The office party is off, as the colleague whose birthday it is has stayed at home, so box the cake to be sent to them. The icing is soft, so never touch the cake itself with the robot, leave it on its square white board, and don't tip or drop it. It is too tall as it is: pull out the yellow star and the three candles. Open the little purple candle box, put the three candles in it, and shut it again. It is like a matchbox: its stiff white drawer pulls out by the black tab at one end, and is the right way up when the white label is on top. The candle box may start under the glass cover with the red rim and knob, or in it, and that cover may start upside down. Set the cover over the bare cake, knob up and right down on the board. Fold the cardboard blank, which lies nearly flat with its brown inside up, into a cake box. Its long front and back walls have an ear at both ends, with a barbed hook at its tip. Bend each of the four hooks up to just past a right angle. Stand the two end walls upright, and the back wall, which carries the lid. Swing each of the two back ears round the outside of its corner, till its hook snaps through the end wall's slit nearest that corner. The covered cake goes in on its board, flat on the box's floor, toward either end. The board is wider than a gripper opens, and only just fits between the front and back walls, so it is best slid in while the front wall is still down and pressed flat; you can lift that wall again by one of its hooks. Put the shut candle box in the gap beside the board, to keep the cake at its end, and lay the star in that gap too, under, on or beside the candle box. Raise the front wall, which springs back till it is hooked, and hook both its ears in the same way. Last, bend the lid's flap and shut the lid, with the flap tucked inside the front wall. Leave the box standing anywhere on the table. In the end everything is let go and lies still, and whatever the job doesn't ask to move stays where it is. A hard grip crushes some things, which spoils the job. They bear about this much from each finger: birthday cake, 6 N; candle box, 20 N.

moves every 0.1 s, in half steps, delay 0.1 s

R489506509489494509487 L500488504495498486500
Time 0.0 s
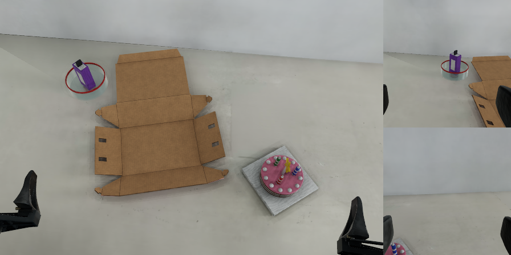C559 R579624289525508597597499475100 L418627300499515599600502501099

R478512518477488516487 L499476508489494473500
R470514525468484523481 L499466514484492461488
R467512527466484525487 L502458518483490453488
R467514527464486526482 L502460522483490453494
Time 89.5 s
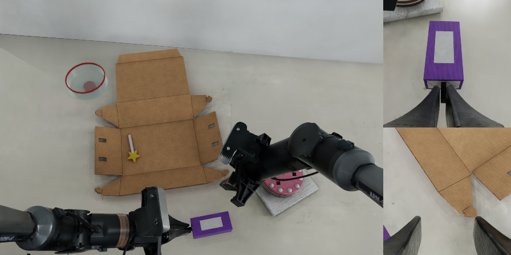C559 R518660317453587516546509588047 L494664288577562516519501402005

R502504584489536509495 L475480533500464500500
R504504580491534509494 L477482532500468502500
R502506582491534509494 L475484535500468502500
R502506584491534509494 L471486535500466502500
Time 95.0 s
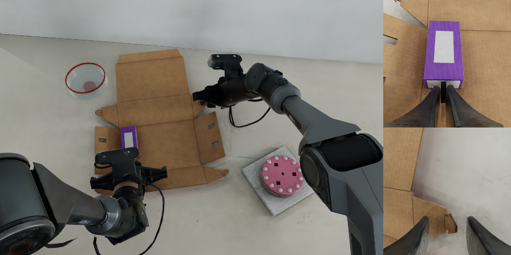C559 R509673374457582537589533531033 L462673329487562578599503515005

L504502498
R500498500502502500495 L504502498
R500500500502502500495 L504502498
R500500498500502500492 L502502498
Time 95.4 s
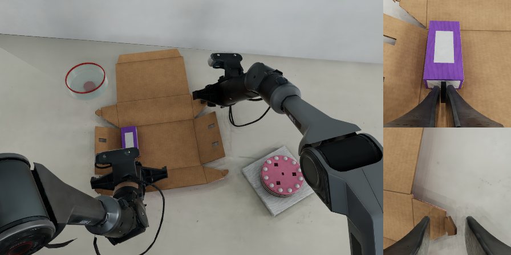C559 R509673375457582538589533530030 L462673329487562578599503514005

R500500496498500500492
R499500494498500500492
R500500496498500500492
R500500496500500500492
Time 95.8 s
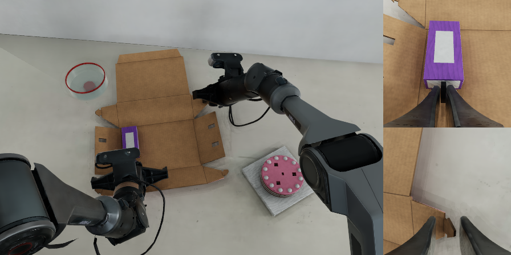C559 R509673375457582539590533530019 L462673329488562578599503514005

R500498498500500500492
R500498498500498500494
R500494502502500500495
R498496500502500500495
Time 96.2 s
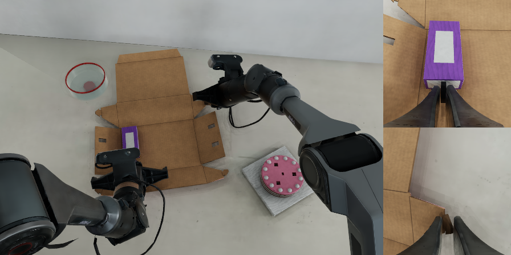C559 R509674375457582538590533529008 L462673329488562578599503514005

R498496500500500500495
hold
hold
hold
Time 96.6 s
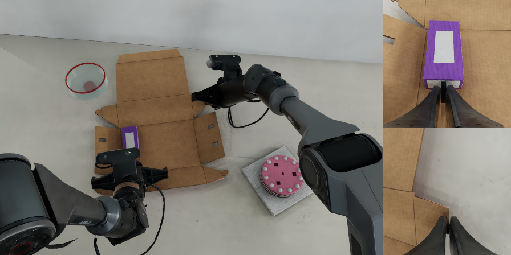C559 R508673374457582538590532530002 L462673329488562578599503513005

R500498502500500500506
hold
hold
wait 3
R500498502503508488500
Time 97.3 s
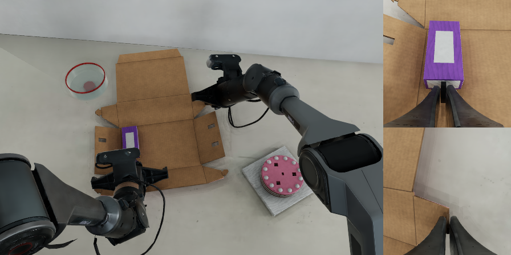C559 R508673374457582538590532531002 L462673329488561578599503513005

R500498500504514476500
R500496502507520467500
R500494504508520463500
R500494504508520461500
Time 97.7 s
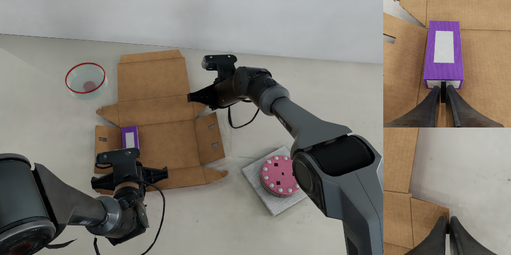C559 R509674374471587541595520524002 L462673329488561578599503513005

R500494504508520461500
R500500504508520461500
R502504502508520461500
R502506502506520461500
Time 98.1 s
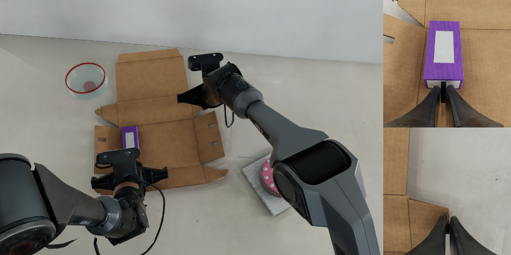C559 R509672374495589546599497515002 L462673329488561578599503514005

R502508502506520459500
R504508502506520459500
R504508500506520459500
R506508499505514471500
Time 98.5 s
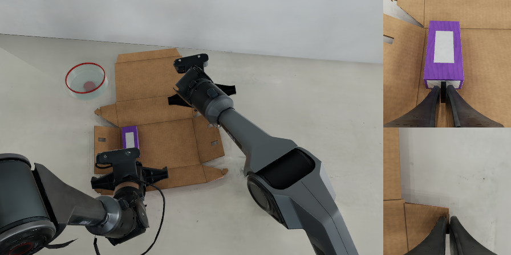C559 R508671375520585549597476504002 L462673329488561578599503514005

R508508499502508484500
R508508499499504492500
R506508499
R506508499
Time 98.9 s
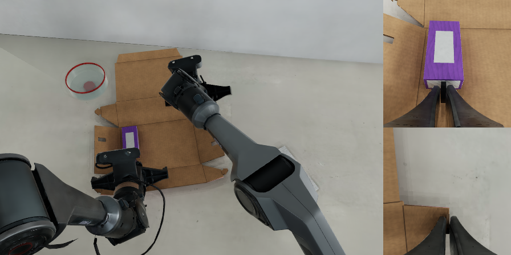C559 R509671374529582549595467499002 L462673329488561578599503513005

R504508502
R504506502
R504506502
R502504502
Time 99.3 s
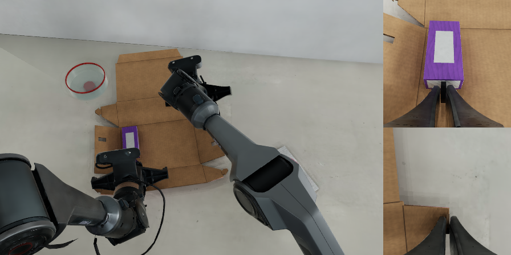C559 R509672374530582549594467499002 L463673329488561578599503513005

R502504500
R502504500
R502504500
R502504500
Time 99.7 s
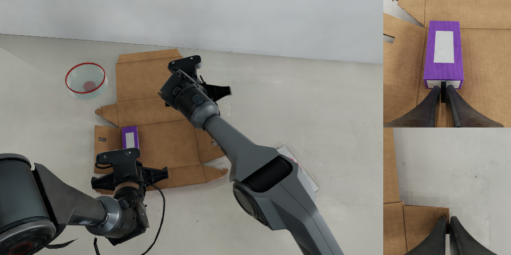C559 R509672374530582549594466499002 L463673329488562578599503513005

R502504500
R502504500
R502504500
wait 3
R502502500500500500516 L500500500500500500518
R502502500500500500516 L500500500500500500518
R500500500500500502510 L500500500500500500511
R496496500
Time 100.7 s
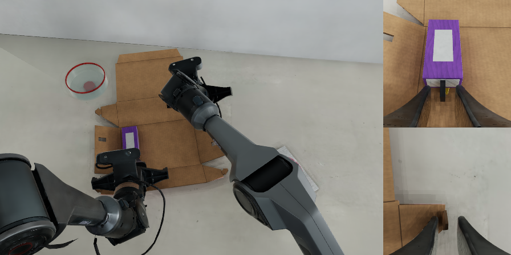C559 R510673374531582549594465499016 L463674329488562578599503513021

R496494498
R496492498
R496490498
R496490500
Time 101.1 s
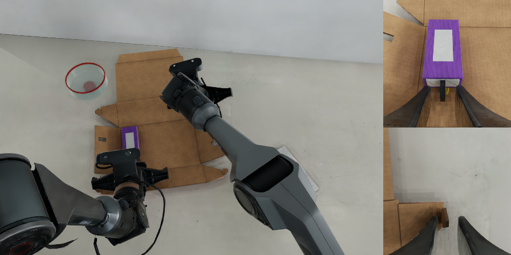C559 R510674374531582549594465499017 L463674329488562577599503513021

R496492500
R496496500
R491478489504500502500 L501486492
R486458475508500503500 L502474484
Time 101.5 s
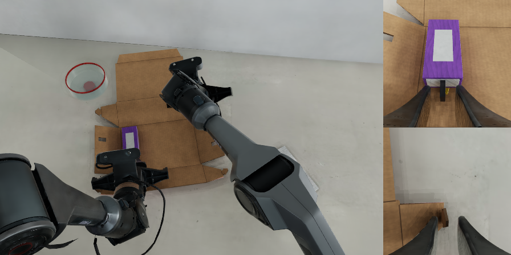C559 R510673374530582549594466499017 L463674329488562578599503513021

R493454452497500514500 L504462478
R504454435486498525500 L501458474
R505472449486496521500 L500468482
R513486445482498526500 L496466500497502488500
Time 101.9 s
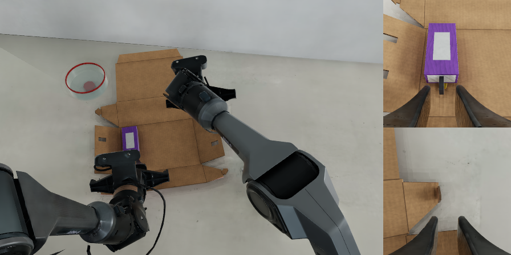C559 R509665367524585546597474498017 L464669326488562577599502513021

R522496436478498526500 L491460515493504475500
R519500444480498522500 L496466517493506475500
R518498440480498524515 L491468531491506473500
R519498432479496528515 L488468545489506469500
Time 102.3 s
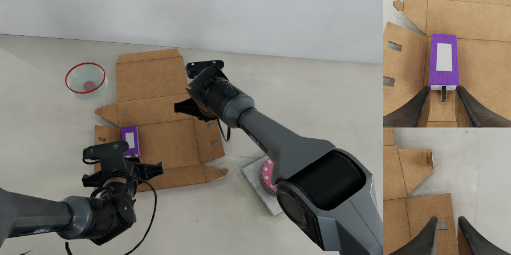C559 R513663357511592537599488499020 L462664327496565576599493512021

R517500444482496524508 L490474539491504473500
R515502446482498524500 L487474548490508475500
R514502442482498524500 L484472560488510475500
R514504440480496524500 L484468564490510475500
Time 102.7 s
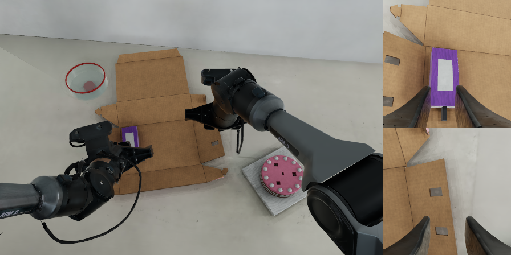C559 R516662347498596527600502499031 L458661334506570571597480511021

R516506440480496526500 L485464572490514479515
R516506438480496526500 L483466576488518483515
R514506440482498526500 L485468576487520485508
R510514439480498526500 L480472578485526493500
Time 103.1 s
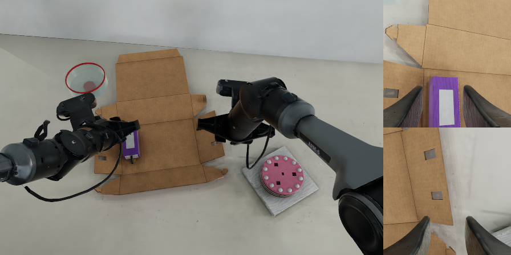C559 R519662336484597516599517498031 L454657345519574565595469509035

R508522437479498528500 L477480577484530500500
R507524445480496526500 L478484564484526504500
R503516468488496517500 L474488565483528510500
R499508486497496508500 L473488569481532512500
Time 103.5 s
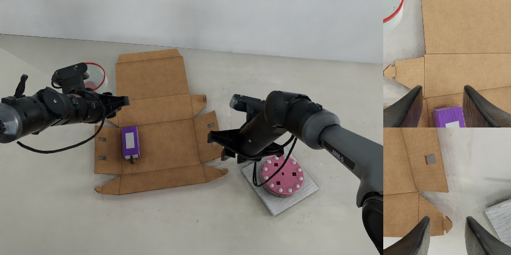C559 R520665326470595505595530495031 L450654357528579555595468497036

R497502494 L479490550487524509500
R498502496 L475490549487522513500
L475492553486524517500
R498504498 L470494565484528524500
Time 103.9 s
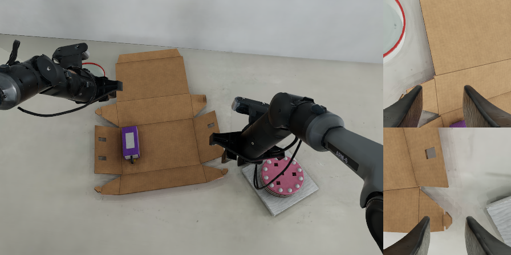C559 R520665325468595504595532495031 L446654367530585543595473486036

R498504498 L466496564483528528500
L472496541488518519500
L475500533490514519500
L479500532490512519500
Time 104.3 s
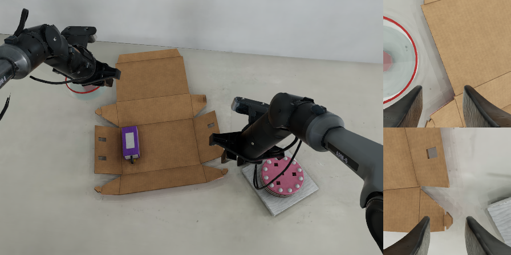C559 R520665325468595504594533496031 L442655376524592532595484473036

L479500536492510519500
L484498526493508515500
L488500517493506513500
L489502513495504511500
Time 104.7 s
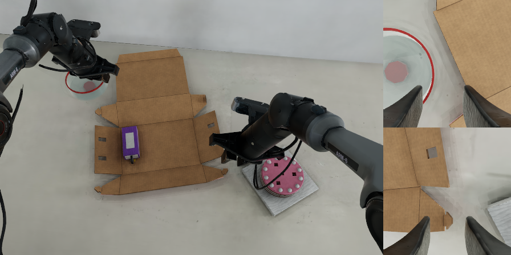C559 R520665325468595504594533496031 L439657381517595526595492468036

L493502513495504511500
L497502512495506511500
L499502512495506511500
L499502510495506511500
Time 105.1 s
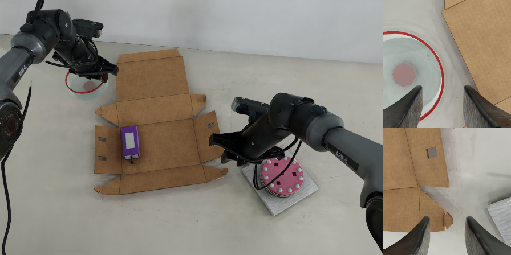C559 R520665325468595504594533496031 L437659383512597522594496466036

L499498508497504508500
L500494504
L502490502
L502488502
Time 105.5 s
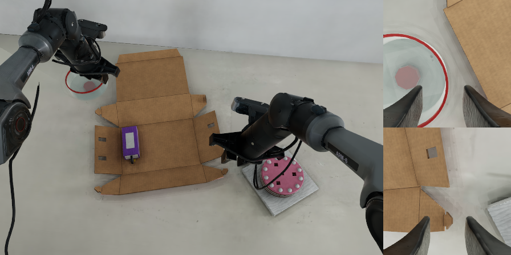C559 R520665325468595504594533496031 L436661384508598519593500464036

L502486504
L502486504
L502490502
L502494500
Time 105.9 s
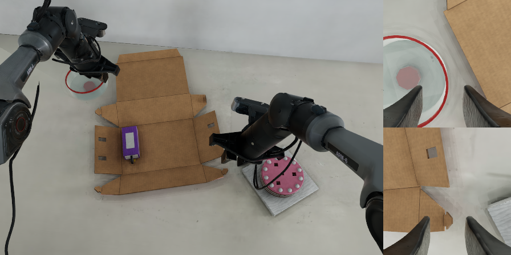C559 R520665325468595504594533496031 L437660384508598520593500464036

hold
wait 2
R491518491 L502516502496500500495
R484534483500502502500 L504530502494500501495
R484538481 L504536502492500501500
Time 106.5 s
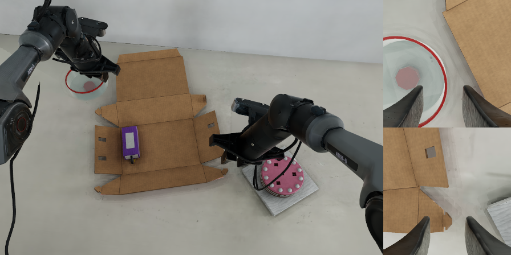C559 R520666325468595504594533495031 L437660384508598519593499464033

R486530483 L504542498492500501495
R491520491 L502538498492500501495
R491514495 L502534500494500503500
R494510497 L502530502494500503500
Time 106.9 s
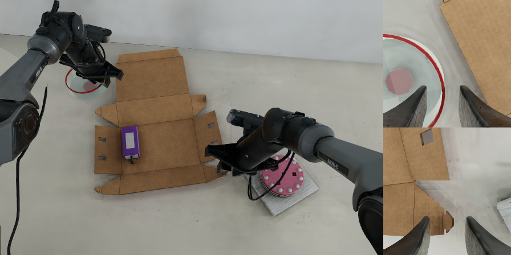C559 R518671322467594504594533495031 L438666384508599515593498464028

R496506496 L502522500
R498502498 L500512500496500500495
L500506500498500500495
R498500500 L498504500500500500493
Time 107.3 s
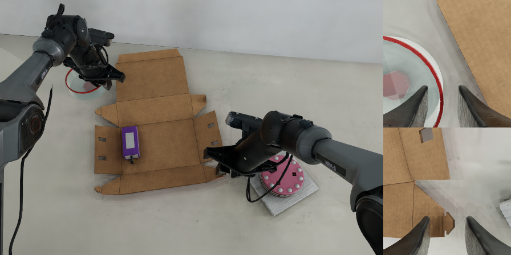C559 R517672321467594505594533495031 L438669384507599513593498464025

L498506498500500500495
R496500500 L498506500500500500487
L498504500500500500488
R498500500500500500492 L498504500500500500491
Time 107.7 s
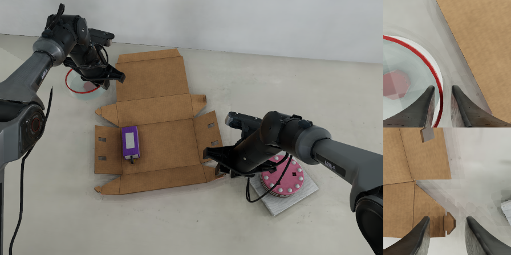C559 R517673321467594504594533495031 L438669384507599513593498464010

R498498500500500500492 L498504500500500500494
R500498502500500500485
R500498502500500500485
R500498502500500500488
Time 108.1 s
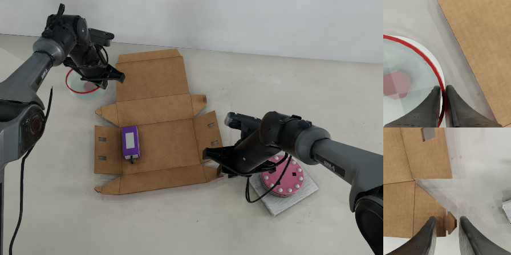C559 R517673321467594504594533495016 L438669384507599513593499464004

R500498502500500500491
R500498502500500500494
R498498500
hold
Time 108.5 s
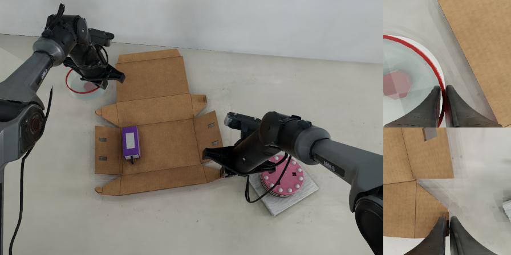C559 R517673321467594504594533495003 L438669384507599513593499464004

hold
hold
hold
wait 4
R500498502501494488498
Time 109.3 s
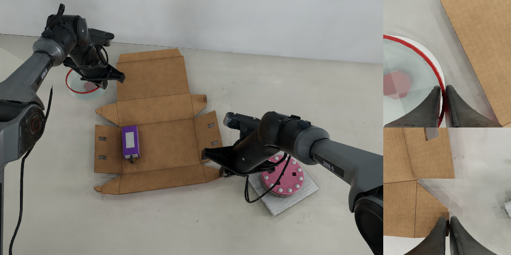C559 R516673321467594504594533496002 L438669384507599513593499464004

R498498502503488474498
R500498502505484465498
R502500500504482461498
R504502498504480459498
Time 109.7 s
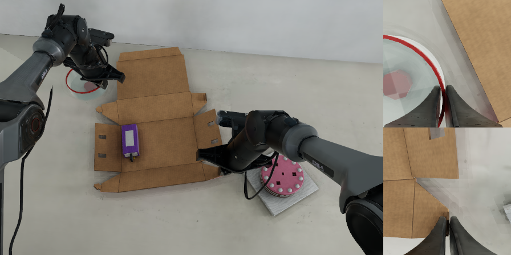C559 R516672322479598505598521502002 L438669384507599513593499464004

R504502498506480459498
R504502498506480459498
R504502498506480459498
R506502497504480459498
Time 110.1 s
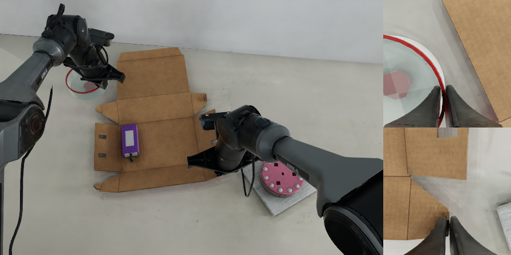C559 R516672322500600507599499514002 L438669384507599513593499464004

R506500497504480459498
R506500497504480459498
R506500497506478459498
R506500497503484472498
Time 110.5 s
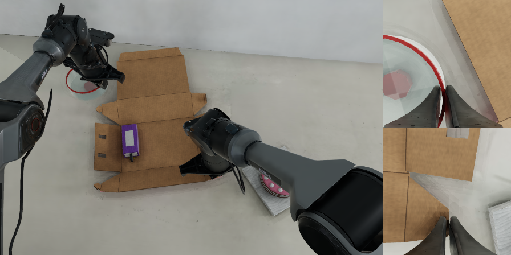C559 R516672322520597511595478524002 L438669384507599513593499464004

R506500497500490484498
R506502497499496492498
R506502497
R506502497
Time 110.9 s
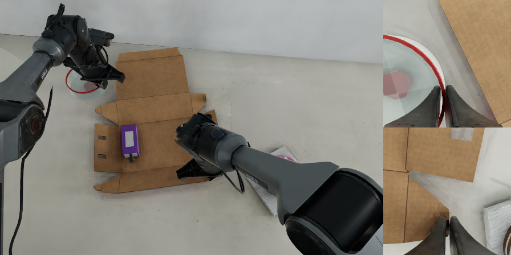C559 R516672322527595513591470528002 L438669384507599513593499464004

R506502497
R506502497
R506502497
R504502498
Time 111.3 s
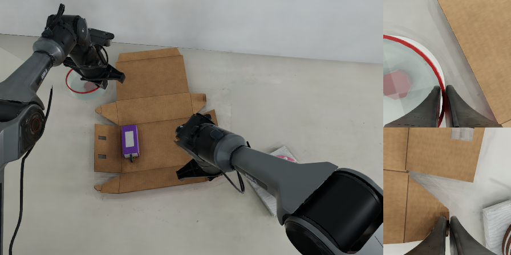C559 R516672322528595514591469529002 L438669384507599513593499464004

R504502498
R504502498
R502502498
R502502496
R502502496
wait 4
R502502498498500500516 L500484500
R502502498498500500516 L502470500
R500500498500500500511 L505442491501492488498
